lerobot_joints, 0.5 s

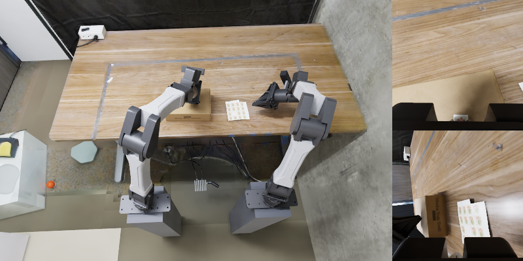R joints -19 116 80 -39 -57 10, 396 -231 88, 40 75 -53, -13 -52 -84, 0. L joints -28 111 83 -22 -8 -10, 435 43 85, 63 -17 -76, -25 -97 1, 18. Camera -181 31 952, 47 0 -88, -4 -100 -2
{"right_j1.pos": -19.1, "right_j2.pos": 116.3, "right_j3.pos": 79.8, "right_j4.pos": -38.9, "right_j5.pos": -57.0, "right_j6.pos": 9.7, "right_grip.pos": 0, "left_j1.pos": -27.5, "left_j2.pos": 110.8, "left_j3.pos": 82.6, "left_j4.pos": -21.5, "left_j5.pos": -8.4, "left_j6.pos": -10.1, "left_grip.pos": 24}

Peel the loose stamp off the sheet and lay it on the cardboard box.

{"right_j1.pos": -19.1, "right_j2.pos": 116.3, "right_j3.pos": 79.8, "right_j4.pos": -38.9, "right_j5.pos": -56.4, "right_j6.pos": 9.7, "right_grip.pos": 41, "left_j1.pos": -27.5, "left_j2.pos": 110.8, "left_j3.pos": 82.2, "left_j4.pos": -21.4, "left_j5.pos": -8.5, "left_j6.pos": -9.8, "left_grip.pos": 49}
